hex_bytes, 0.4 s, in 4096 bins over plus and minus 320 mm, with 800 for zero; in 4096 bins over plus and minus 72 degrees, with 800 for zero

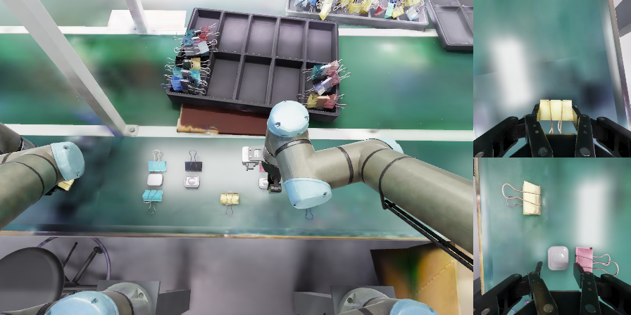R 99 733 275, 0 100 0, 2 0 100, 53. L -506 734 273, 2 100 1, -22 1 -98, 52. Camera 777, 0 90 43, 100 0 0

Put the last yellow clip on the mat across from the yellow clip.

7FF7FE79180080080065D7FE7FA78F800800800DA5
